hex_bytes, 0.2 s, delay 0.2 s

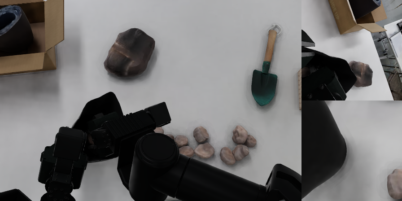R -133 967 231, -45 88 14, 34 31 -89, 31. L -168 878 211, -3 65 76, 96 23 -15, 9. Camera 1031, 0 95 31, 100 0 0

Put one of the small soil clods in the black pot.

7F68068037FC7F880B90E800800800800800800FFF
